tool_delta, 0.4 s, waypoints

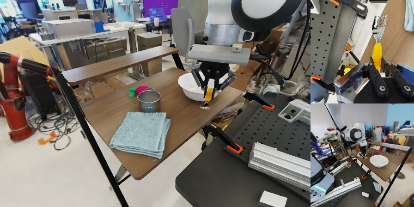R 173 276 438, 1 100 -1, -91 1 42, 21. Camera 383, -2 57 82, 100 3 0

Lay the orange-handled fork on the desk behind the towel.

R501501499499500500479
